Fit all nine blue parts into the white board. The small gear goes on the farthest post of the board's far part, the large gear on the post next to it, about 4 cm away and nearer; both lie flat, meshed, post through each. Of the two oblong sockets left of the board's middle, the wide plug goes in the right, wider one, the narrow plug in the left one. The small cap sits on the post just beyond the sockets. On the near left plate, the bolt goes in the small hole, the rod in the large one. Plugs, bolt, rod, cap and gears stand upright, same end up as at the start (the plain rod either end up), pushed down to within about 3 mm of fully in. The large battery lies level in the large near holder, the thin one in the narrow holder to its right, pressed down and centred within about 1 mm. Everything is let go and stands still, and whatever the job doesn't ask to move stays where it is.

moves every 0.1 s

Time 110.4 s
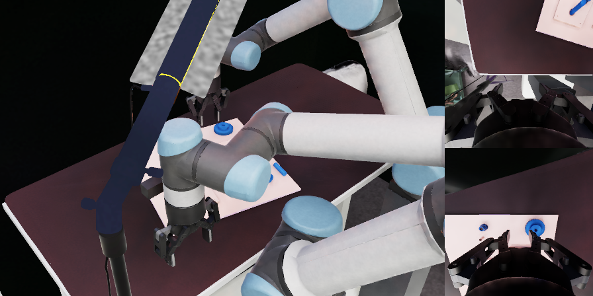C538 R487717566501600499590500543046 L480696417502600500575499566085

R544511520
R529510513
R517507508
R509503505
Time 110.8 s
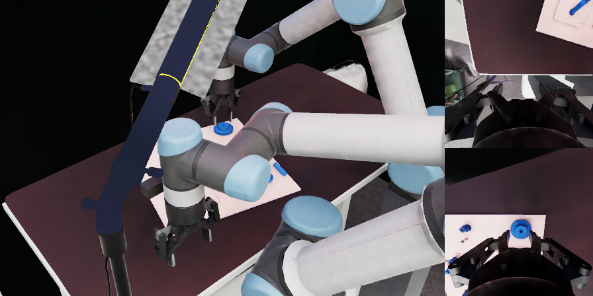C538 R497721570501600499590500543046 L480696417502600500575499566085

R504500503
R502498502
R501497501
R500496501
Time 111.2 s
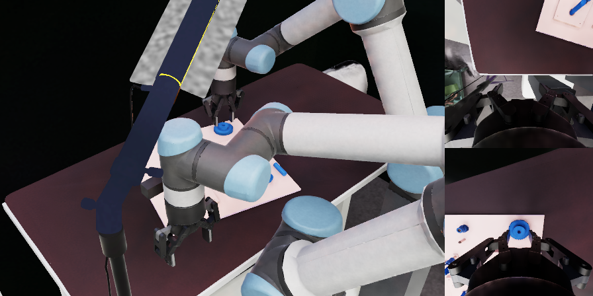C538 R498721571500600499590500543046 L480696417502600500575499566085

R500496501
R499497500
hold
hold
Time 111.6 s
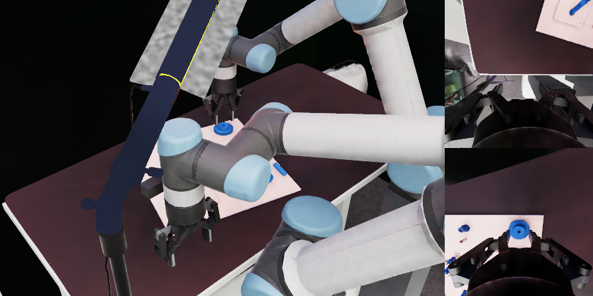C538 R498720571500600500590500543046 L480696417502600500575499566085

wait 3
R500505499
R500510499
R500513499
R501515499
R501514499
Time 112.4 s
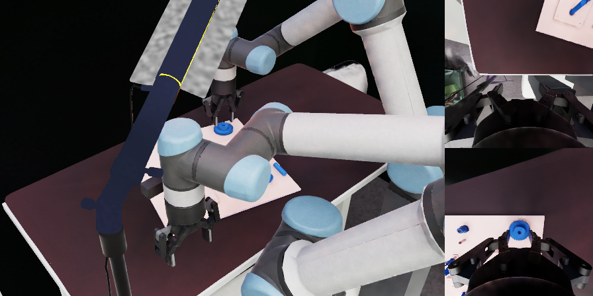C538 R498722571500600500590500543046 L480696417502600500575499566085

R501513499
R501510499
R501508499
R501507499
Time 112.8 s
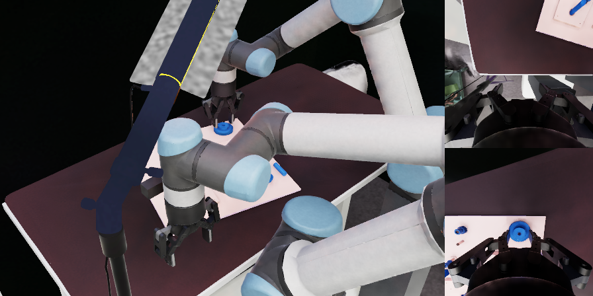C538 R498723571500600500590500543046 L480696417502600500575499566085

R501506499
R501505499
R501504499
R501502499
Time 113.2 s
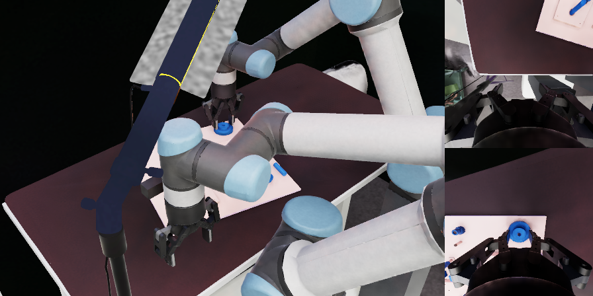C538 R498724571500600500590500543046 L480696417502600500575499566085

hold
hold
hold
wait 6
R499499501501499500460
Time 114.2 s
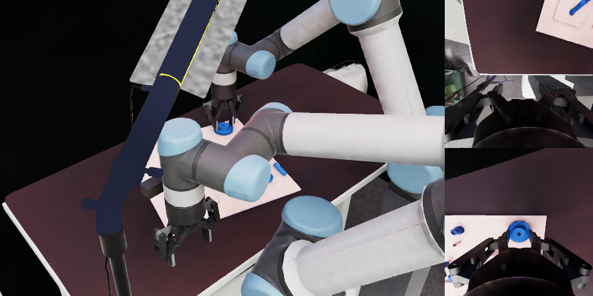C538 R498725571500600500590500543046 L480696417502600500575499566085

R499499500501499500460
R499499500501499500460
hold
R499499501500500500469
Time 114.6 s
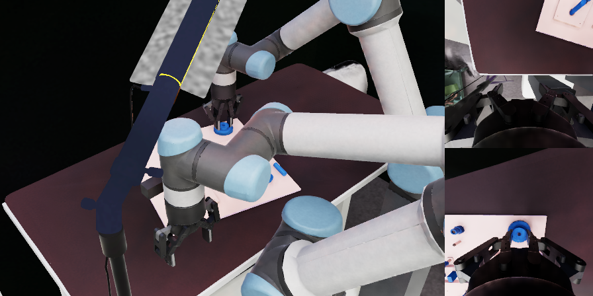C538 R498725571500600500590500544032 L480696417502600500575499566085

R499499501500500500469
R499499501500500500469
R498491500
R497484498
R489474492500499500490
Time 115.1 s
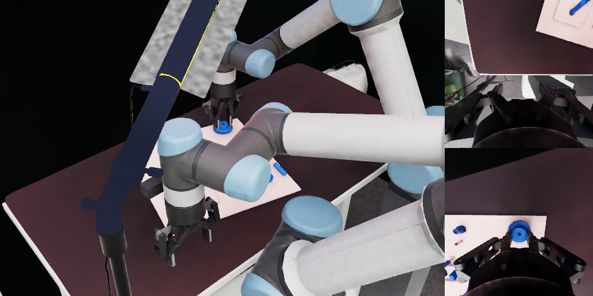C538 R497723571500600500590500544032 L480696417502600500575499566085

R482466485500497500490
R467466473500494500490
R454467463500492500490
R442475454500490500490
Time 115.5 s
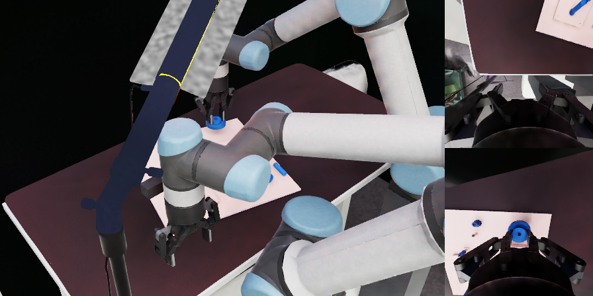C538 R490715565500600500588500548032 L480696417502600500575499566085

R433482447500489500490
R432492445499488499490
R433499446499488499490
R442509452499490499490
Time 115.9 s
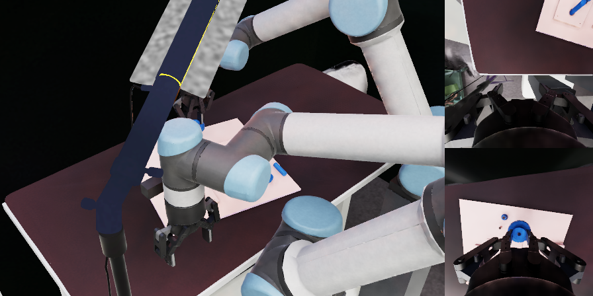C538 R474711553500600501583500556032 L480696417502600500575499566085

R450516458499491499490
R466524470500494499490
R479529481500496499490
R489526489
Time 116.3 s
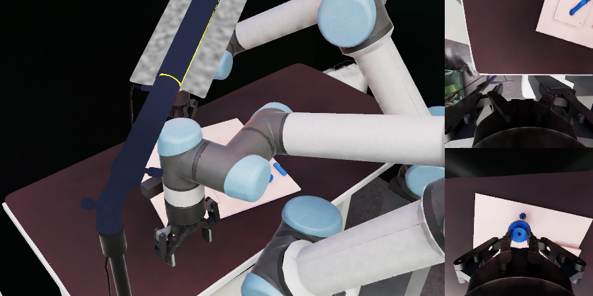C538 R465715545500600501579500561032 L480696417502600500575499566085

R495521495
R498514498
R499510499
R500507499
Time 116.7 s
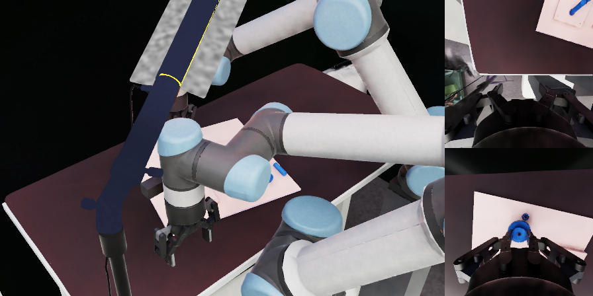C538 R464718544500600501579499562032 L480696417502600500575499566085

R500506499
R500505500
R500503500
hold
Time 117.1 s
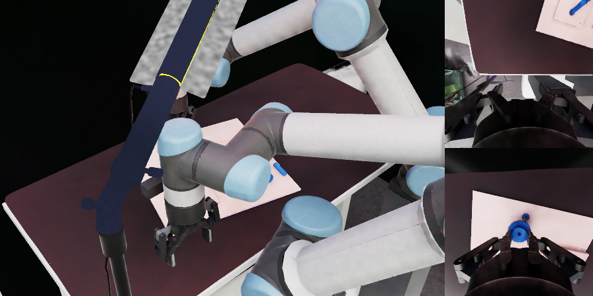C538 R464719544501600500579499562032 L480696417502600500575499566085

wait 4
R501501500
R501502500
R501503500500502500490
R501504500500505500490
R501504500499508500490
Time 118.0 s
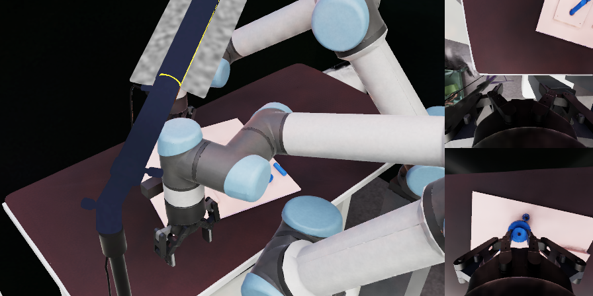C538 R464720544500600501580499561032 L480696417502600500575499566085

R501505499499510500490
R501505499499511500490
R501505500500512500490
R501505500500513500490
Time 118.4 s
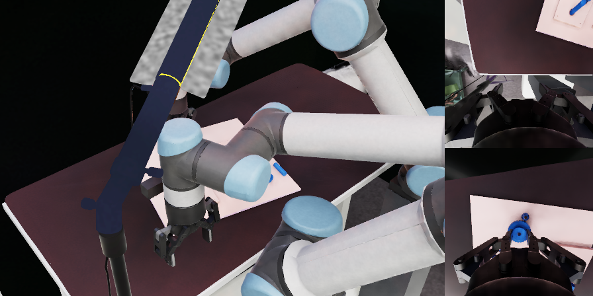C538 R463720544500600500585500553032 L480696417502600500575499566085

R501506501500513500490
R501505501500510500490
R501504500500507500490
R501503500500504500490
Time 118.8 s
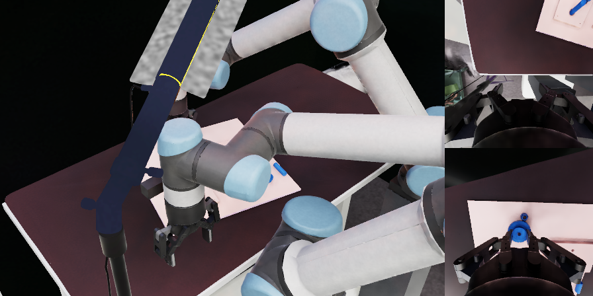C538 R463721544500600500589500546032 L480696417502600500575499566085

R501503500
R502503500
R502503500
R502503500
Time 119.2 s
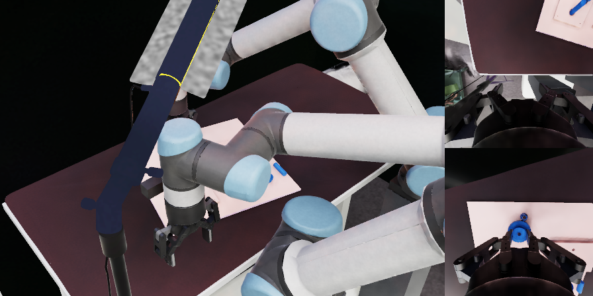C538 R463721544500600500590500545032 L480696417502600500575499566085

R501502500
R501502500
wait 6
R500501500
R500502500
R500503500
R500504500
R500505500
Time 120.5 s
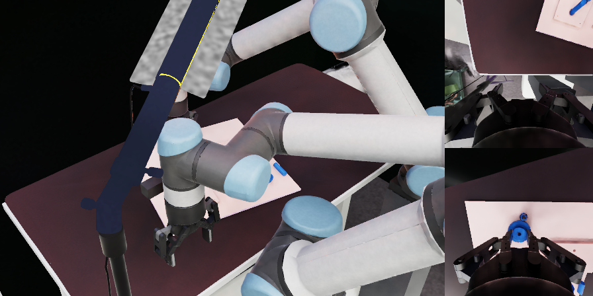C538 R464722544500600500590500544032 L480696417502600500575499566085

R500505500
R500504500
R500503500
hold
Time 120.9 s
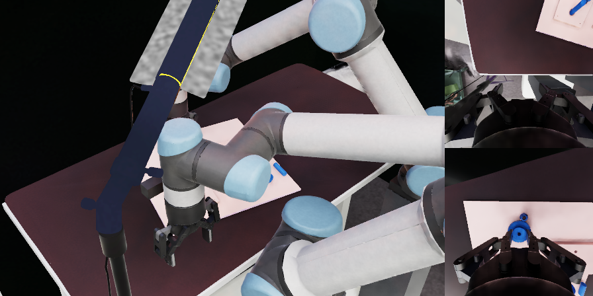C538 R464723544500600500590500545032 L480696417502600500575499566085

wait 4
R500501500
R500503500
R500504500
R499504500
R499504500500500500514
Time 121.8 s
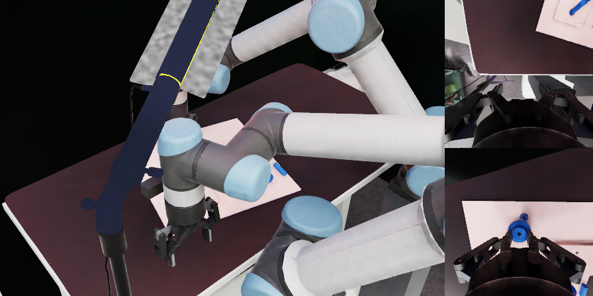C538 R464724544500600500590500545032 L480696417502600500575499566085

R500503500500500500508
R500492500500500500508
R500481500500500500508
R510470496
